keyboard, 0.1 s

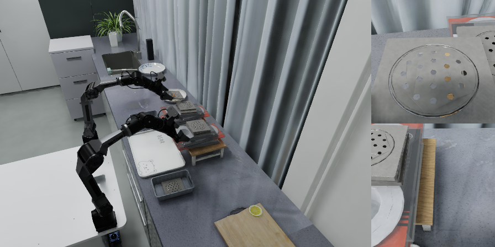R -19 720 916, 71 61 34, 44 -1 -90, 104. L -104 741 1327, 75 60 27, 33 2 -94, 100. Camera 977, 0 59 81, 100 0 0

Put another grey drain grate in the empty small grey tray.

R> d6 r2 w11 e1 l1 L> a12 w5 x14
